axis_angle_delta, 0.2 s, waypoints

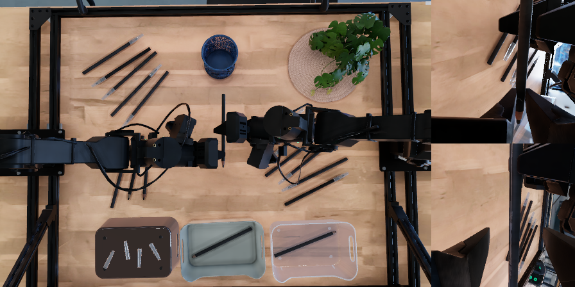R 44 -2 100, 2 85 -52, 1 52 85, 44. L -12 7 103, -2 -85 -52, -1 -52 85, 7. Camera -19 12 859, 4 1 -100, -2 -100 -1

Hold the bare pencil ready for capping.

right position: 0.0 0.0 0.0; rotation: 1.00 -0.01 -0.05 0.1; gripper: 4.4
left gripper: 0.0
